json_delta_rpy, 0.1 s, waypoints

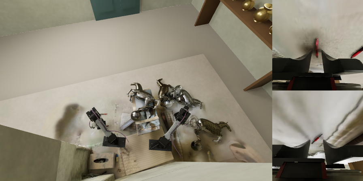R 395 -476 15, 1 3 -100, -45 89 2, 51. L 189 415 16, -6 15 -99, 96 27 -2, 38. Camera -163 3 1672, 47 3 -88, 7 -100 0

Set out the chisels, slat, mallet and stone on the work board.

{"right": {"position": {"x": -0.3, "y": 0.8, "z": -7.9}, "rotation": {"roll": 0.4, "pitch": 0.0, "yaw": -0.5}}, "left": {"position": {"x": 0.8, "y": 7.6, "z": -7.5}, "rotation": {"roll": 1.5, "pitch": 0.4, "yaw": 0.9}}}
